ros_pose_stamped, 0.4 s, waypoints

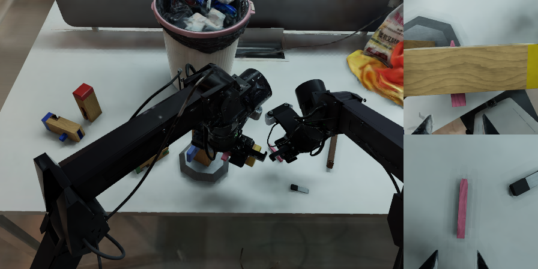R 432 -194 53, 20 14 -97, 54 -84 -1, 29. L 353 -24 158, 22 -9 -97, -43 -90 -1, 38. Camera -2 12 716, 58 2 -81, 6 -100 2
right_pose: {position: {x: 0.4322, y: -0.1937, z: 0.0528}, orientation: {x: -0.952, y: -0.280, z: -0.117, w: 0.040}}
right_gripper: {position: 0.0289}
left_pose: {position: {x: 0.3532, y: -0.0237, z: 0.1578}, orientation: {x: 0.968, y: -0.221, z: 0.116, w: 0.022}}
left_gripper: {position: 0.0381}

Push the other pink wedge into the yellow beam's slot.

right_pose: {position: {x: 0.4386, y: -0.1913, z: 0.0303}, orientation: {x: -0.951, y: -0.280, z: -0.123, w: 0.039}}
right_gripper: {position: 0.0282}
left_pose: {position: {x: 0.3594, y: -0.0268, z: 0.1458}, orientation: {x: 0.970, y: -0.207, z: 0.128, w: 0.031}}
left_gripper: {position: 0.0366}
